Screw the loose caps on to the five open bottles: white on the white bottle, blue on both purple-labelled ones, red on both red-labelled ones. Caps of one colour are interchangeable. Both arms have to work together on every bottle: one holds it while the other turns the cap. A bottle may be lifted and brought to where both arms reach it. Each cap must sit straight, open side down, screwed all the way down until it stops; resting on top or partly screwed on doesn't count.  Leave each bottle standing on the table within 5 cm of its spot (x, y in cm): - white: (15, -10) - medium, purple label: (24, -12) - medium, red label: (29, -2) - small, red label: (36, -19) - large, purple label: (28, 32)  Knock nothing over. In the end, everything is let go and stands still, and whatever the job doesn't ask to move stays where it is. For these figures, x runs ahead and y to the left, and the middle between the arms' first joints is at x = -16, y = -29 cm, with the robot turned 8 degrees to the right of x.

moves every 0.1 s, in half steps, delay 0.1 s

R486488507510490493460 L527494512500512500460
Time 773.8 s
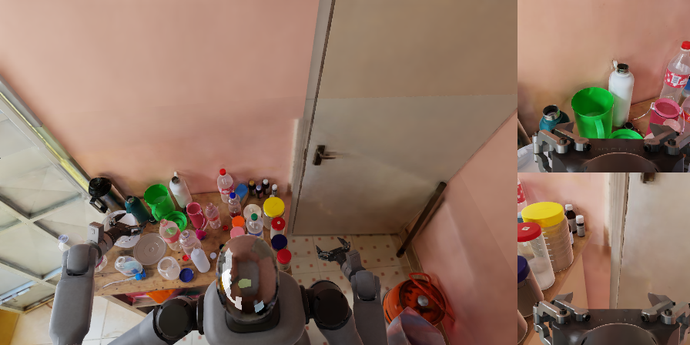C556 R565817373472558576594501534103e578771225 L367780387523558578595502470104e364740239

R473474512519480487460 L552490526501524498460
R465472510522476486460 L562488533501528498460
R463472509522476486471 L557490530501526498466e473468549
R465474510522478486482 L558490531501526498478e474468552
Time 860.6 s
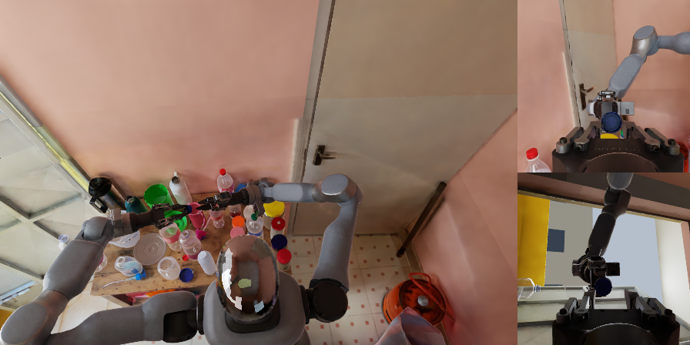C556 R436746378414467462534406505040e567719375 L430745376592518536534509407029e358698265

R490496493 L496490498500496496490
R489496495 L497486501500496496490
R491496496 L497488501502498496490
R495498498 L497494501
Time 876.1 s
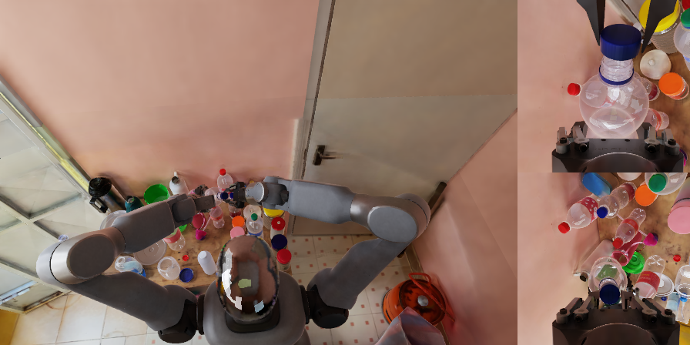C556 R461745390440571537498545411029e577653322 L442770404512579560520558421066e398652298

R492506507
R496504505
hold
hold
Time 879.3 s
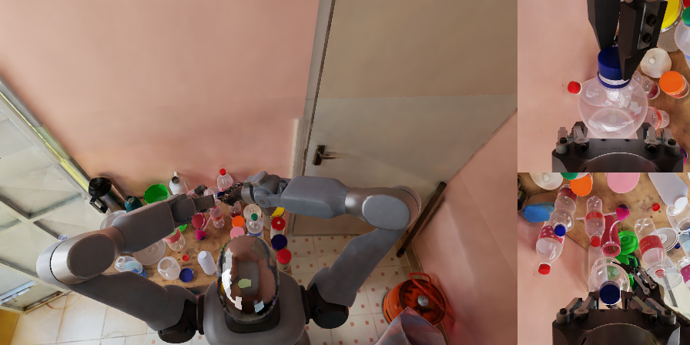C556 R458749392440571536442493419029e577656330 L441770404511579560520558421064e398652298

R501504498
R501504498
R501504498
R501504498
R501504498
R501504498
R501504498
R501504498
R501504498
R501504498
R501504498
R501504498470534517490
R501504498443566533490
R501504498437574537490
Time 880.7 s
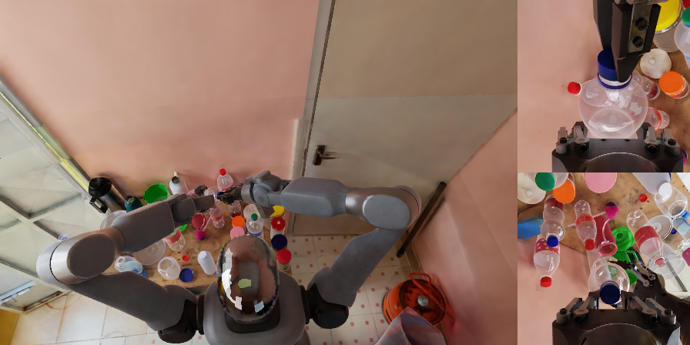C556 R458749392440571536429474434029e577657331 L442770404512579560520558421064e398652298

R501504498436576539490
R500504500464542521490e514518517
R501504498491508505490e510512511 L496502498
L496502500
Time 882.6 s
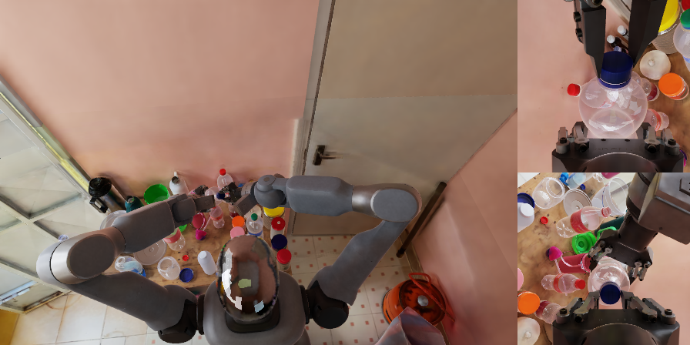C556 R457750391439571536451431552029e584667339 L442770404512579560519558421064e398652298

R501500498471532515490
R501500498443564533490
R498500499466540522490
R498500499494508504490e500500500
hold
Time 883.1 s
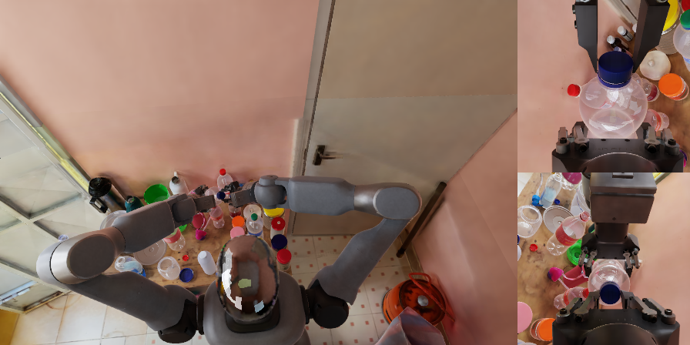C556 R457750391439571536478442578029e586670341 L443770404512579560519558421064e398652298

hold
hold
hold
R501498498499500502516
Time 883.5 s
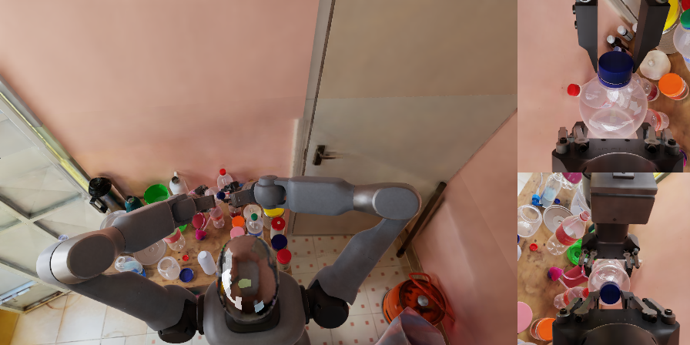C556 R457750391440571536478442578029e586670341 L442770404512579560519558421064e398652298

R500498500500500500516
R500498500500500500513
L506500496
R500498504 L506500496
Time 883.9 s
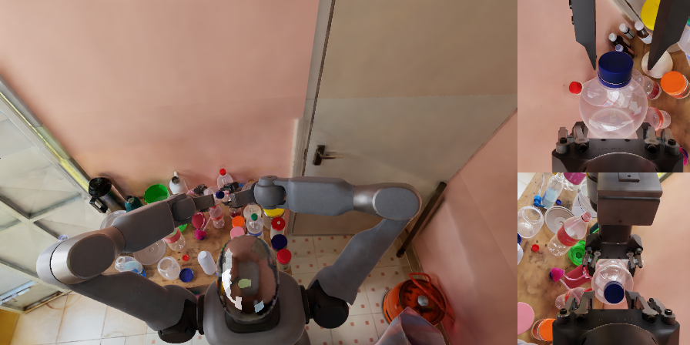C556 R457750390439571536478442578043e586669341 L441770404511579561520558421064e398652298

R500498504 L506500496
L506500496
L503500497
R521492488514498493500 L485516500498502495490
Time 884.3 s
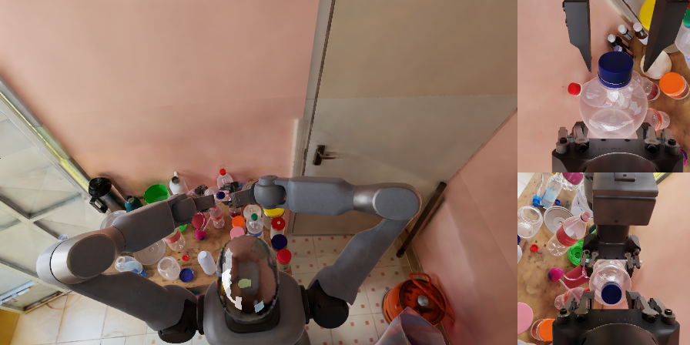C556 R457750391439571536478442578044e586669340 L442770404512579560520558421064e397653298

R542484475529494485500 L466530502495502491490
R543486469533488485500e515460430 L461520480484502482490
R538492474531484486500e513464429 L475496458479506473490
R534502483528480487500 L475478458482504472490
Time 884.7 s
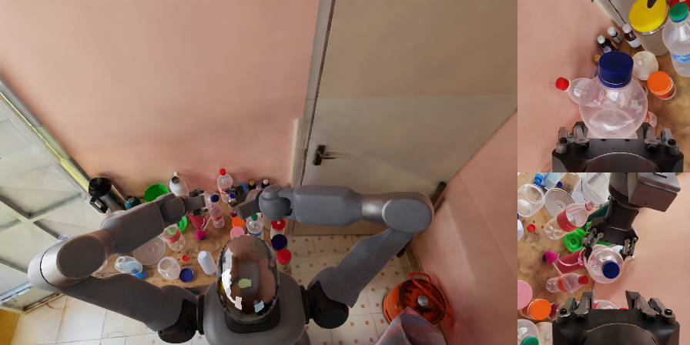C556 R464747387443568546469430564044e589665332 L438774400523582553522548415064e390657295

R527506490527474490500 L476480456482504472490
R526512492524474491500 L477482454480506471490e446542454
R525512494524474491500 L476482456480506471490e450544460
R525512494524472491500 L475482458482504472490
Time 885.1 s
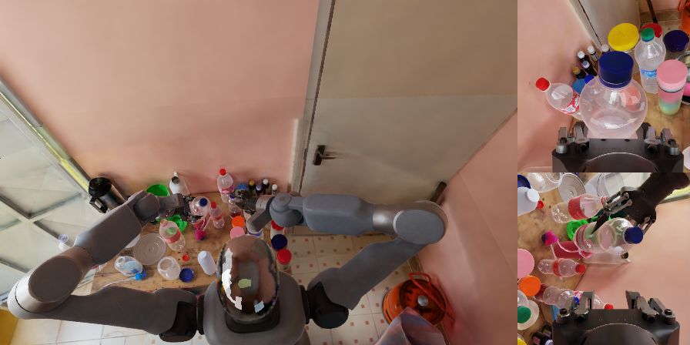C556 R470747386439562549454422541044e595666324 L434771389543582538526529408064e379664285

R527510495524474491500 L476484456482504472490
R527508495524476491500 L477498454480506471490
R525506494524474491500 L476510456479506473490
R524506496523474493500 L479536468483502479490
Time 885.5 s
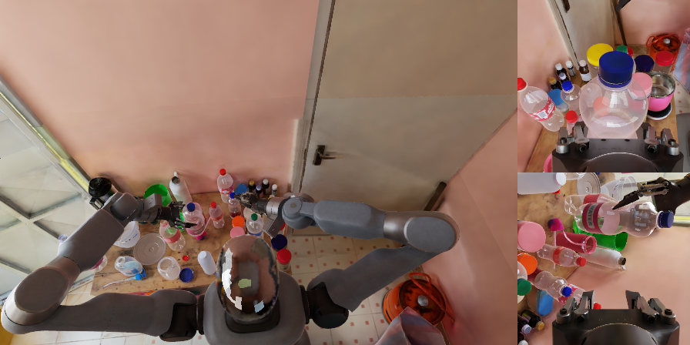C556 R475749386433557548442420515044e602670319 L431770378561575523524510404064e371672280

R526504496525474494500 L485556480489500486490e464548516
R527502495525474494500 L491566485493500492490e467546520
R528500497525474494500 L496568494
R528498497525474494500 L499568497
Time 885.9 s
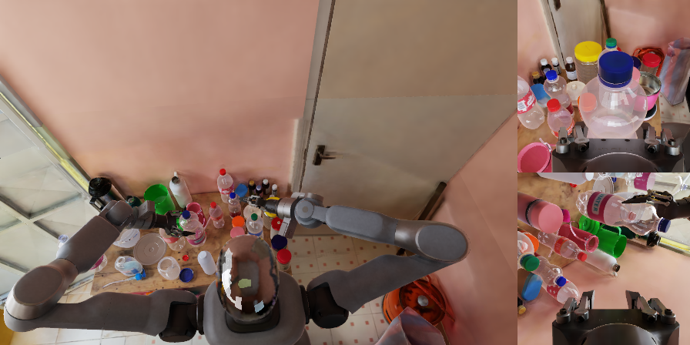C556 R480749385427552544438423488044e610677314 L428781374568571517524501403064e365681283

R529496500525476494500 L501568498
R530492501525476494500 L501568498
R530490501525476494500 L500570500
R531488503527476495500 L500570500
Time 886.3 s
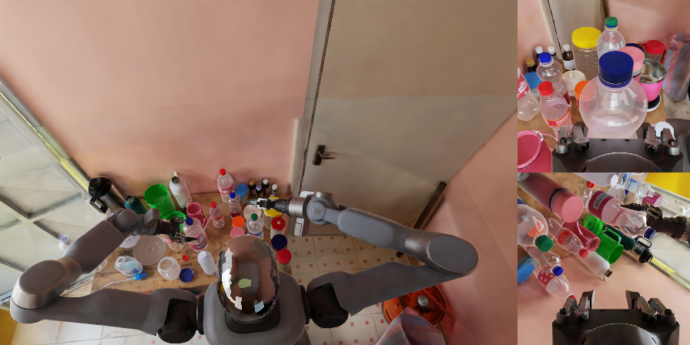C556 R486748385421548538439431461044e618687309 L428795373568571517524501403064e361687288

R528488502524476496500 L500564500
R518490504514486498500 L498540499e487532514
R515492505512490499500e517538492 L497532501e489530510
R516494499514488498500e515540491 L499534502
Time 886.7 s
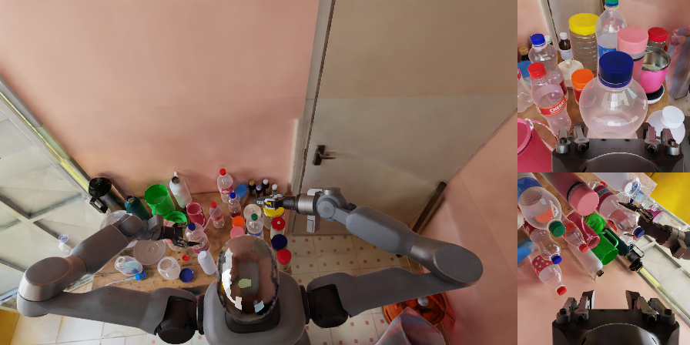C556 R491747385417545533444440443044e623696305 L428806373568571517524501403064e358694293

R515494500512488499500 L500534500
R513494501510490498500 L500528500
R511496505507494499500 L499520502
R510496502507492499500 L497516501
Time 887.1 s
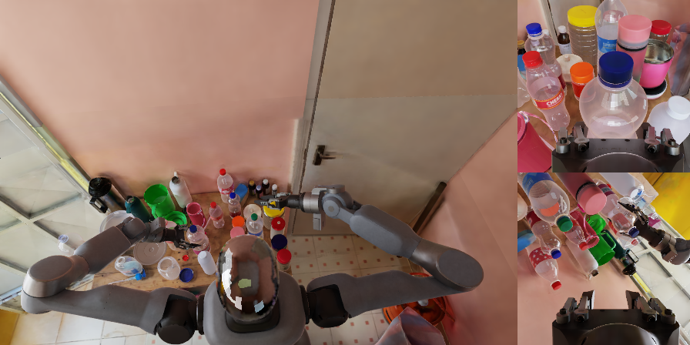C556 R493745385415544530448446434044e625702304 L429812373568571517524500403064e357698295

R511496501508492497500 L499514502
R513496501508492497500 L499514502
R511496501510492498500 L499514502
R512496503510492498500e499494493 L497514501
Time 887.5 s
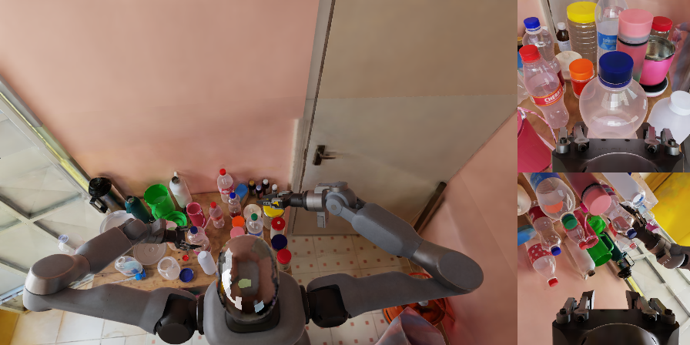C556 R496745385414543527452451427044e626704303 L429814373568571517524500403064e357699297

R509496500507492499500e497486492 L497514501
R507498503 L499508502
R504500502 L497504501
L496504500
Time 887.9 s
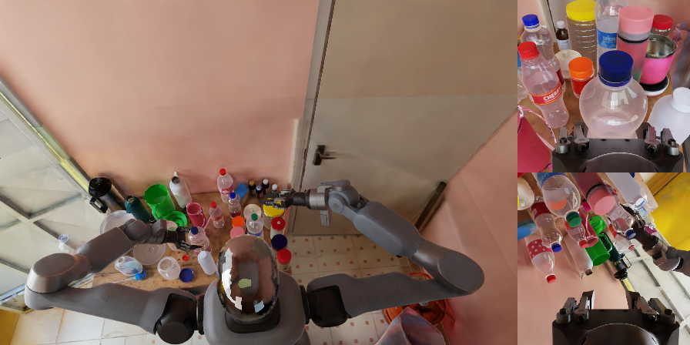C556 R497744385413543526455454424044e626704303 L429816373569571517524500403064e357700298

L497504501
L497504501
L496504500
L496504500
L497504501
L497504501
L497502501
L497502501
L496504500
L496504500
L496504500500500500521
L496504500500500500521
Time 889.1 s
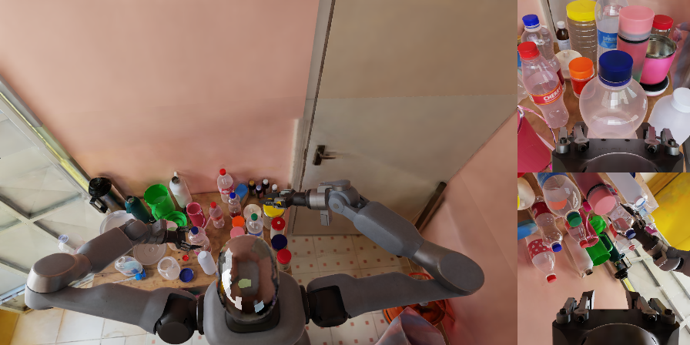C556 R497744385413543526455454423044e626704302 L429816374569571517524501403065e357700298

L498502499500500500517
L503498499500500500506
L503498499
L503496499
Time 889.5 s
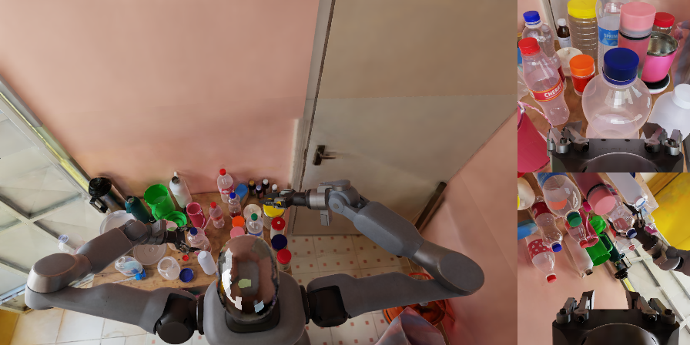C556 R497744385413543526455454423044e626704302 L428817374568571517524500403084e357700298

hold
hold
hold
hold
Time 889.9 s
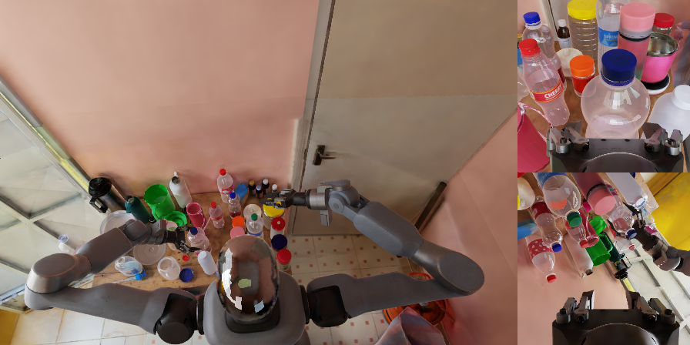C556 R497744385413543526455454423044e626704302 L428816374568571518524501403084e357700297

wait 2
L484458497
L468416492
L467394500501500503500
L472394498498500508500
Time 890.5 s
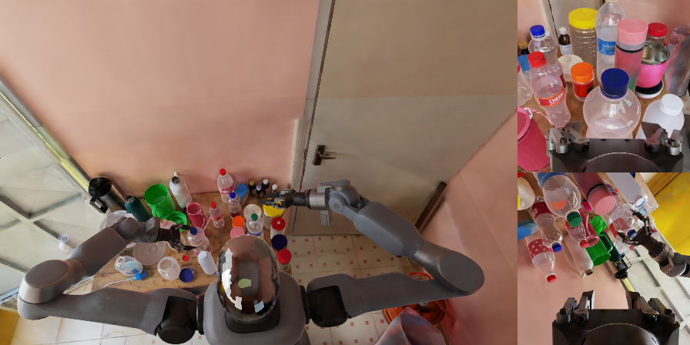C556 R497744385413543526455454423044e626704302 L425805372569571516524499403084e358695290

L484392501500500515500e535426457
L497394503497500521500e542426462
L504436502499502513500
L501480503
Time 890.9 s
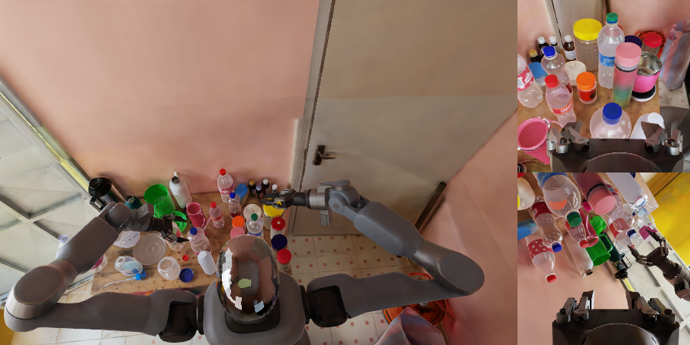C556 R497744385413543526455454423044e626704302 L422785372561578515524500403084e365681283

L499504497
hold
hold
L495482498494492513460
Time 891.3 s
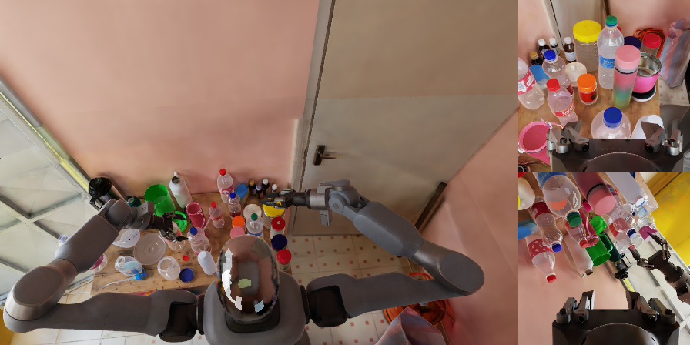C556 R497744385413543526455454423044e626704302 L422783372561578515524500403084e367678282

L490460493491484524460
L482482492491480524467
L475522487490476522486
L473548481487474518500
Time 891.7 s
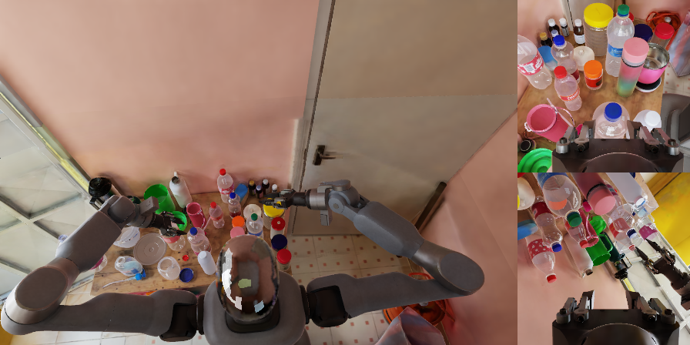C556 R497744385413543526455454423044e626704302 L418781371547587516536498407043e373671280

L475554482490474517500
L474562479489474515500
L475562478490476513500
L472560479490476513500e498502523
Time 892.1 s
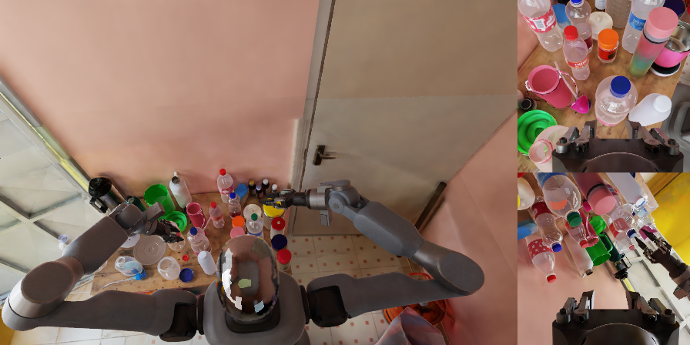C556 R497744385413543526455454423044e626704302 L412792368533593518554497416042e375668282

L474560479489476515500
L475562482490476513500
L480562482491478511500
L481564485491480511500e515494564
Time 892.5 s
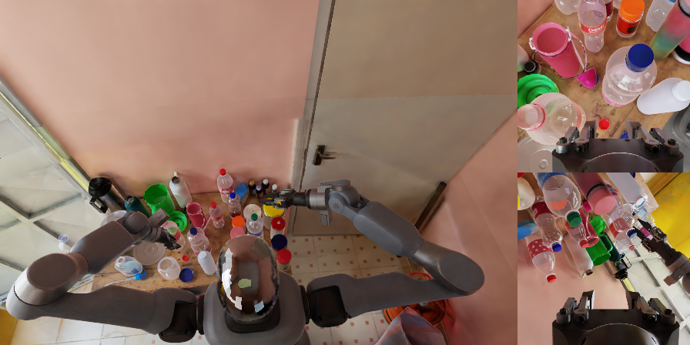C556 R497744385413543526455454423044e626704302 L406805364520597516569498428042e375669289

L483564488491482509500e522490576
L483564490493486510500
L488566492494488508500
L495566498495492506500e500526568
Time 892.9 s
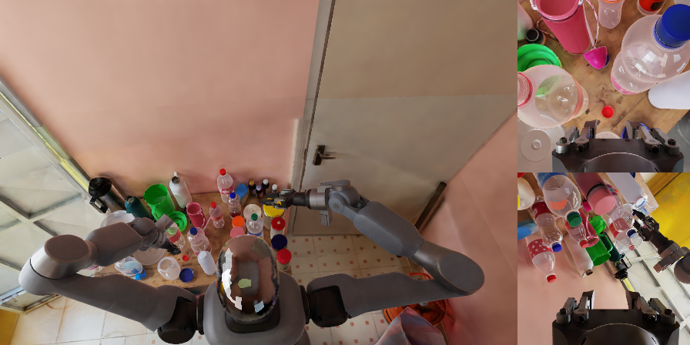C556 R497744385413543526455454423044e626704302 L403818362512598513578499437042e376670301

L497568501496494505500e502528572
L498562504
L501552503
L502540505
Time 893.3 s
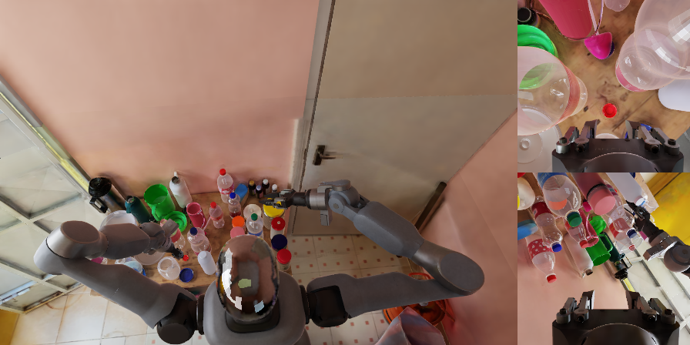C556 R497744385413543526455454423044e626704302 L402831362509599511580500440042e374677313

L500522504
L500518504
L501520507e503512521
L500520504e503512521
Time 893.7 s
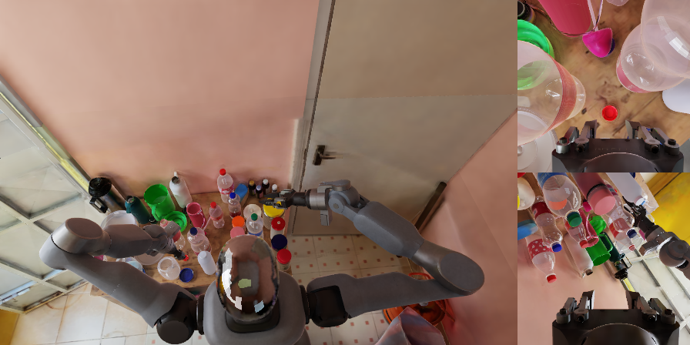C556 R497744385413543526455454423044e626704302 L403836363509599511580500440042e373681318

L498516505
L499514506
L500514504
L500514504
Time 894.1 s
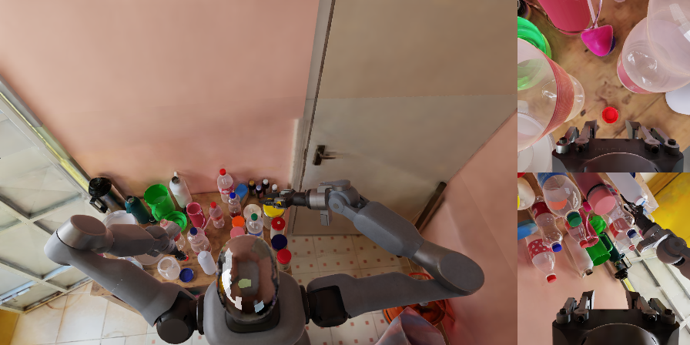C556 R497744385413543526455454423044e626704302 L403840363509599511580500440042e373684321

L500514504
L500508504
hold
hold
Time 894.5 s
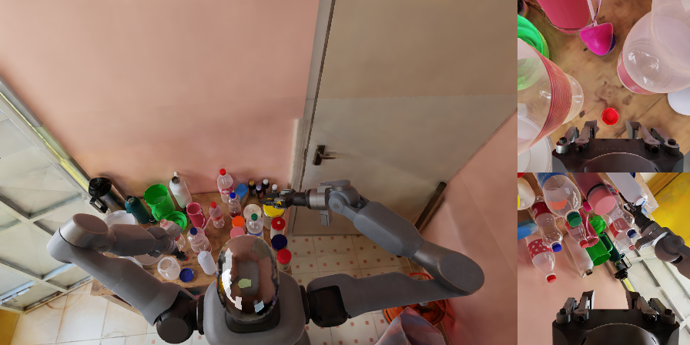C556 R497744385413543526455454423044e626704302 L403842363509599511580500440042e373685323

hold
hold
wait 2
L500514500
L501524503
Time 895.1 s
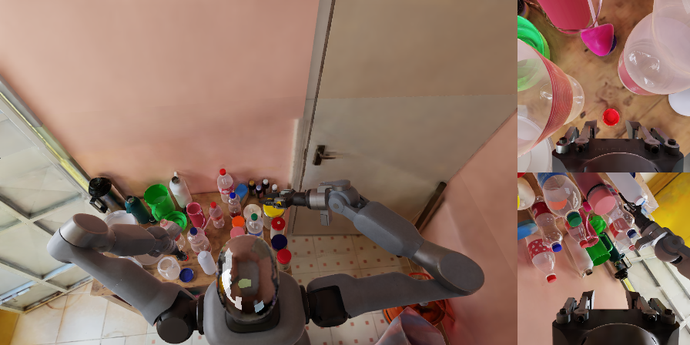C556 R497744385413543526455454423044e626704302 L403842364508599511580500440042e373686323

L500526500
L501520503
L500516500502500501500
L501514503
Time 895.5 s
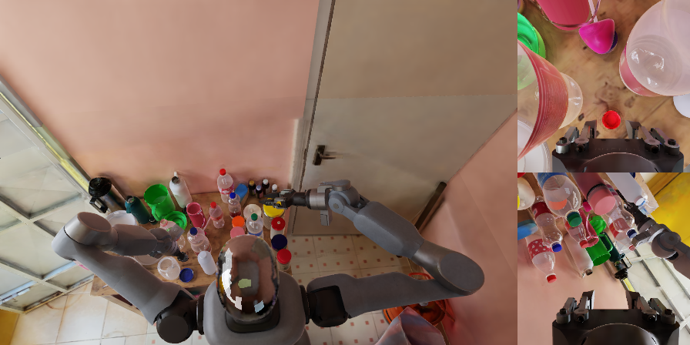C556 R497744385413543526455454423044e626704302 L403847364508599512580500440042e373689326

L503510499
L502510501
L499512502
L499512502
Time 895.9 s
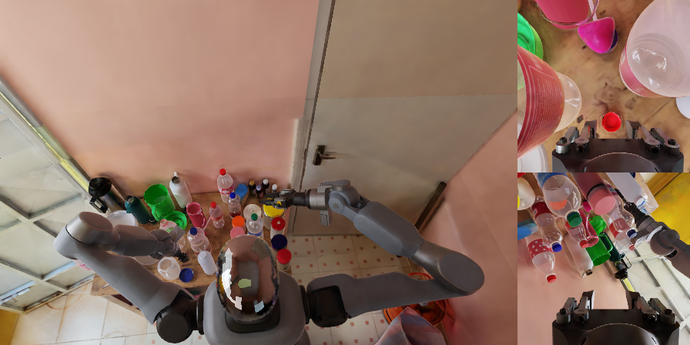C556 R497744385413543526455454423044e626704302 L404849364508599512580501440042e372691327

L499506502
hold
hold
hold
